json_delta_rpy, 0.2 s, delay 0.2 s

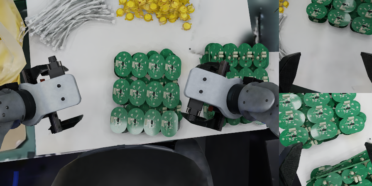R 192 -106 83, 27 53 -80, 93 -36 8, 82. L 199 112 106, 25 -51 -82, -96 -24 -15, 82. Camera 100 -2 726, 15 -1 -99, -6 -100 0

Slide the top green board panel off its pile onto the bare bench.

{"right": {"position": {"x": 0.7, "y": 1.3, "z": 0.1}, "rotation": {"roll": -1.2, "pitch": 1.2, "yaw": 2.3}}, "left": {"position": {"x": 1.4, "y": -7.1, "z": -3.3}, "rotation": {"roll": 1.1, "pitch": 0.0, "yaw": -2.4}}}
